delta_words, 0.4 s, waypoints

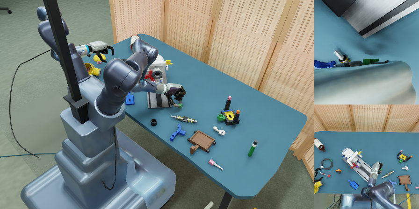R 137 958 999, 32 86 -40, 57 17 81, 14, tips -9 95 113, -27 108 145, -30 77 98, -43 78 81, -58 81 72. L -282 866 1321, 58 82 -5, 57 -35 75, 56, tips -2 84 128, 14 128 150, 17 78 90, 32 83 76, 51 85 69. Camera 994, 1 69 72, 100 -1 0

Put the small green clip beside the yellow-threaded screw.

R down 14 near 1 tipaway 0 close 14t500500500r500500500 L right 0 tipaway 0 open 4t500500500
